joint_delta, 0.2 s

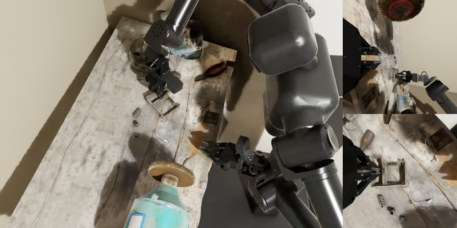R joints -111 -35 141 -106 -20 9 48, 435 -179 44, 1 0 -100, 71 70 1, 5. L joints 44 53 -37 -139 10 -5 34, 236 81 78, 89 -41 -21, -42 -91 -1, 16. Camera 309 636 1149, 5 -54 -84, -100 -8 0

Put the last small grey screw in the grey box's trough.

R513505501510504498494495 L500500500500500500500501
